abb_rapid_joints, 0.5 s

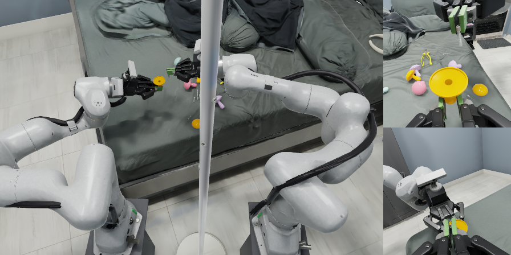R joints -51 93 84 -126 -29 165 -61, 522 124 291, 1 99 -15, 100 -2 -9, 5. L joints 95 89 -75 -143 34 158 73, 526 180 193, 32 -90 -31, -94 -34 3, 21. Camera -313 -7 1138, 55 3 -83, 4 -100 -1
T_ROB_R: MoveAbsJ [-50.5,93.1,84.3,-126.0,-29.4,165.0,-61.1], vmax, fine, tool0;
T_ROB_R: g_MoveTo 5.4;
T_ROB_L: MoveAbsJ [95.4,88.6,-74.6,-143.0,33.6,157.6,72.9], vmax, fine, tool0;
T_ROB_L: g_MoveTo 20.6;

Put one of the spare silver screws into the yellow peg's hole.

T_ROB_R: MoveAbsJ [-45.2,97.5,85.1,-120.1,-21.7,161.6,-74.5], vmax, fine, tool0;
T_ROB_R: g_MoveTo 0.0;
T_ROB_L: g_MoveTo 0.4;
